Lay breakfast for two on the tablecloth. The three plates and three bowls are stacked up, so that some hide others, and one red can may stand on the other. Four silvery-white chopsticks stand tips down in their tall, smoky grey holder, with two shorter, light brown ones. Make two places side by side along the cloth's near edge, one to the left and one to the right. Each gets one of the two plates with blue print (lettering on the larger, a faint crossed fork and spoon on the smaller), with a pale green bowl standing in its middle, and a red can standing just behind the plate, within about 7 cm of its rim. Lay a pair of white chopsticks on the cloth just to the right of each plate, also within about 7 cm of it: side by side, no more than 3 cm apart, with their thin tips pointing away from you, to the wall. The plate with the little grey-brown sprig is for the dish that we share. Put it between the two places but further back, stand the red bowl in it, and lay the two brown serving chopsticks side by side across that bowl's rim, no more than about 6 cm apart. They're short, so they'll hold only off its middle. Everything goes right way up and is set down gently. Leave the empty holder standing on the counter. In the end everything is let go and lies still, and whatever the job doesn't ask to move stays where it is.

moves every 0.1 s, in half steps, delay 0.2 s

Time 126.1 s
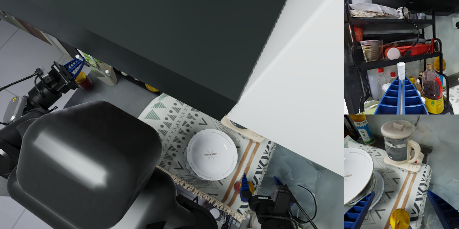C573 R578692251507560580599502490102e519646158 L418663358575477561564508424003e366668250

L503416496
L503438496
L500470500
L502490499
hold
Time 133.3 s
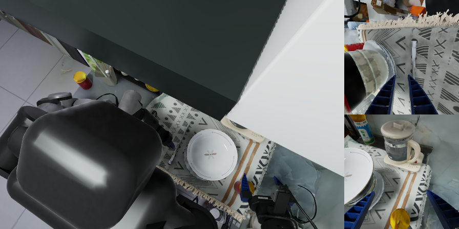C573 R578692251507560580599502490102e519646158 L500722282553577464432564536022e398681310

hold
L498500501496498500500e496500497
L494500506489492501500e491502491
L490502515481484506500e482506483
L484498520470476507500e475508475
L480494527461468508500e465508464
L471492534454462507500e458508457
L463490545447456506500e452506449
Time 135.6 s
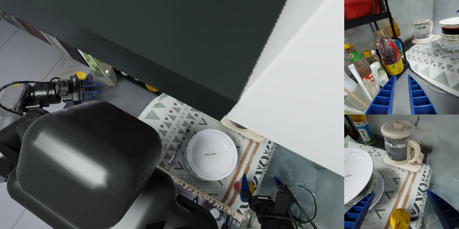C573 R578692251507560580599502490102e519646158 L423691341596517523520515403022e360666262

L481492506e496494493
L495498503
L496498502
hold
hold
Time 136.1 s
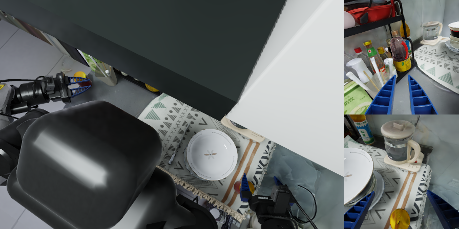C573 R578692251507560580599502490102e519646158 L417689342594516529526514405022e360665259

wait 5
L490504537497484490500e517522502
L469518610487448468500e557568508
L455538652476426447500e593598516
L468542617478442451500e586580520
L492520552489476476500e543538513
L501502511499496494500
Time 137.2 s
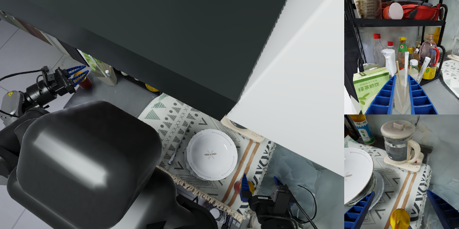C573 R578692251507560580599502490102e519646158 L409695367577498564563488423022e370675261

hold
hold
hold
hold
L511500508
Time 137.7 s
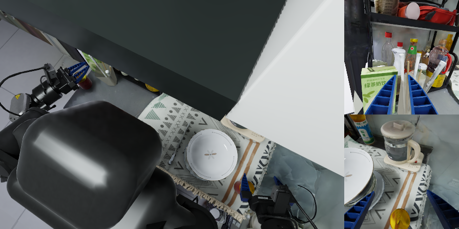C573 R578692251507560580599502490102e519646158 L409696367576497564564487424022e374679262

L520498516
L524498519
L526498518
L526498518
L526496518
L519498515
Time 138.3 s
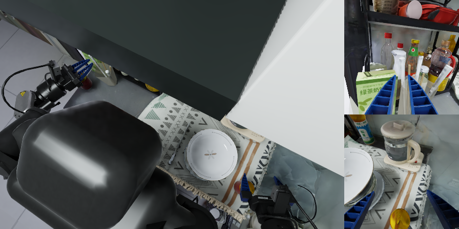C573 R578692251507560580599502490102e519646158 L415695372576497565564487424022e375680265

L516498512
L508500507498500501477e492496502
L505500502500500500477e491494500
L501500497500500500489
hold
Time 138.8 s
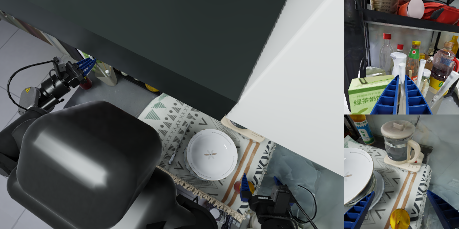C573 R578692251507560580599502490102e519646158 L417695374576496565564487424003e375680266

hold
hold
L501486497
L502470495
L503440489505500502497
L502418483510500501497
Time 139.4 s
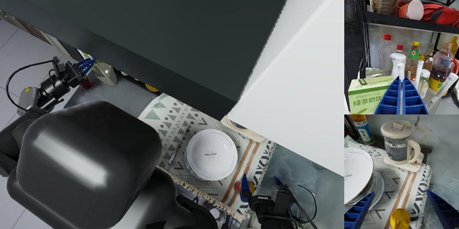C573 R578692251507560580599502490102e519646158 L417692374576497565564486424003e373679264

L503398480512500501497
L502390478510498501497
L504386478510498501497
L503388476512500501497
L503392480510500501497
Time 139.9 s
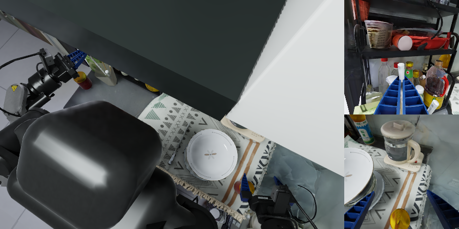C573 R578692251507560580599502490102e519646158 L418667369575492565565492424003e368673258

L501394486507500501497
L502414492
L501436497
L499468498
L499490498
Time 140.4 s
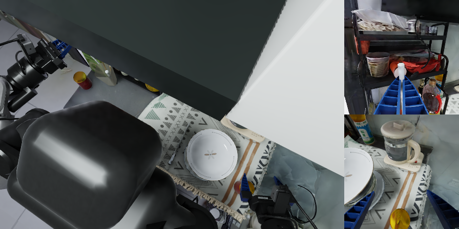C573 R578692251507560580599502490102e519646158 L419644366575488565565496424003e361666256

hold
hold
L520500496500506500497e500504509
L576504484502524499497e502516538
L643506461503548501497e504530575
L687508430505566504497e512536607
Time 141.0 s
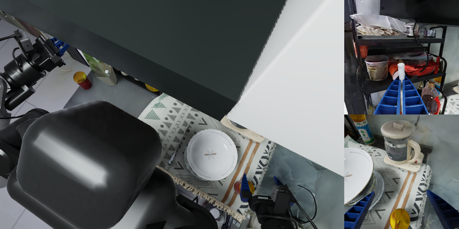C573 R578692251507560580599502490102e519646158 L425643365580488559560497420003e360666262

L702508402510576510497e520532626
L693514377513580516497e528520635
L659522369515574524497e532506631
L617530380516564525497e532496614
L577526404517548523497e528490589
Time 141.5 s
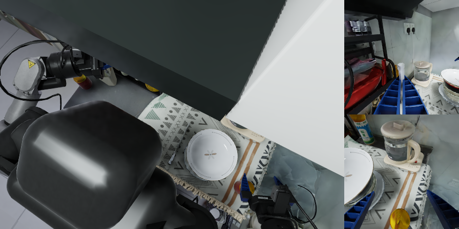C573 R578692251507560580599502490102e519646158 L470648340600499499499506400003e364671287

L542520443510528515497e519490556
L516508475506512506497e508496523
L504502495
hold
hold
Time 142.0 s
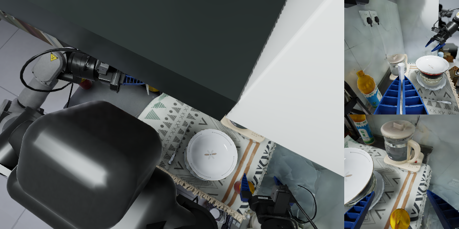C573 R578692251507560580599502490102e519646158 L481652326597511477475513404003e369670302

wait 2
L504506498503500501497e503502501
L512520493506502503497e506504503
L524538485512506505497e513506507
L532556476517510507497e517510511
L540574469524514510497e523512513
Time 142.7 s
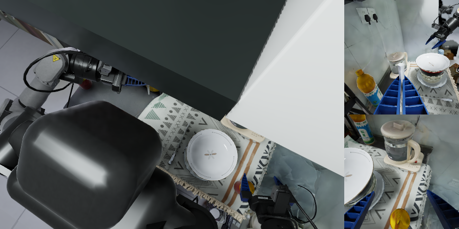C573 R578692251507560580599502490102e519646158 L484658324595516475472519406003e371671303

L546586459529516512497e526512515
L548598447534522513497e529514516
L547606436541526512497e534514516
L542610427545530512497e535514518
L536612419547536511497e536512517
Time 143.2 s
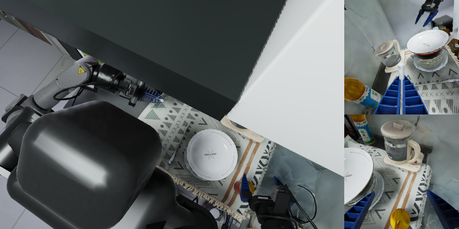C573 R578692251507560580599502490102e519646158 L495683313587536467453543423003e377673307

L530612416549540510497e539512518
L521608416550542509497e538510516
L511602415551546506497e535510515
L504596418551548502497e533508514
L496588425548546501497e530506513
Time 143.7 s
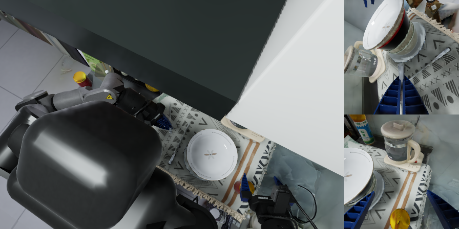C573 R578692251507560580599502490102e519646158 L500709295571558461430563466003e385676311

L491578432546544500497e529504512
L488564440540544499497e526504511
L487554450535538497497e523502508
L489542463528530496497e517502507
L491530471519524497497e514502504
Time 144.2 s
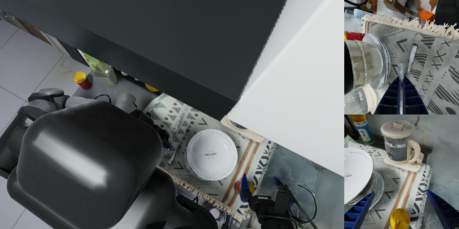C573 R578692251507560580599502490102e519646158 L497730279556575464428565524003e392677314

L495516482511514499497e508500502
L500506491504506500497e505500502
L503498496
L504498498
hold
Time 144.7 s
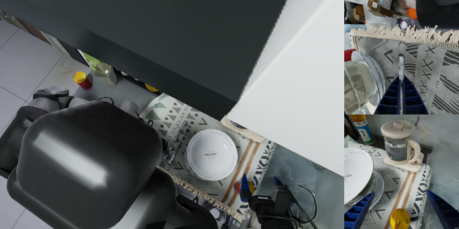C573 R578692251507560580599502490102e519646158 L496733276553577464432564535003e394677314

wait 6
L500512500
L499524498
L499522498
L499514498
L500512500
L497510499499500498514
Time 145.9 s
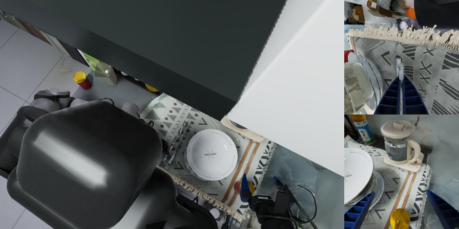C573 R578692251507560580599502490102e519646158 L497737276553577464432564535003e394678313

L498504501499500498509
L496502502500500500506
hold
hold
hold
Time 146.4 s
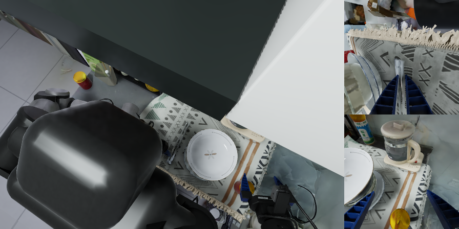C573 R578692251507560580599502490102e519646158 L496738275554576464433565535012e393677314

L490480507
L483460514
L497432533
L515416549
L532402560502500499508
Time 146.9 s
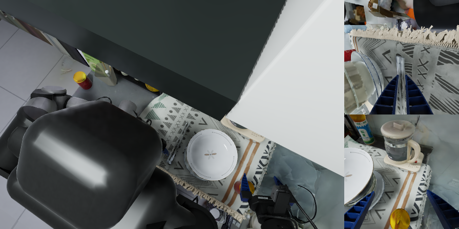C573 R578692251507560580599502490102e519646158 L494731278553576463432564535012e393674317

L536400562502500499508
L538400561503500496511
L537404560504500498507
L528424548502500499508
L524442540502498499505
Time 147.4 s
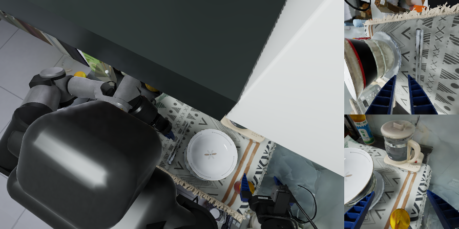C573 R578692251507560580599502490102e519646158 L502707292553576463432564535025e400665328

L511472521
L507490508
hold
hold
L511486487501500497500e511490508
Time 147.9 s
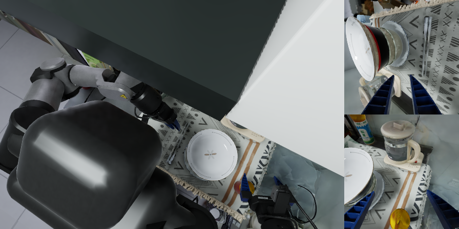C573 R578692251507560580599502490102e519646158 L505699297554576464432564535030e405659334

L534456461502500492500e535468522
L544432435504502486500e554448532
L533442439505504488500e547454527
L511474469504504495500e525476512
L502494492
hold
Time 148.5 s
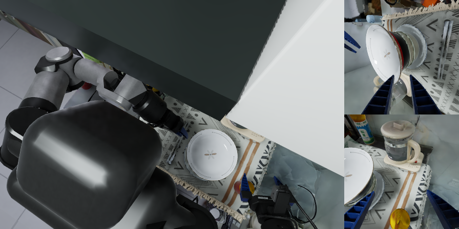C573 R578692251507560580599502490102e519646158 L512689287559573466436568536030e412653338

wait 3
L506508494
L512518489
L514524488499502498500
L513524486
L516522487500500500496
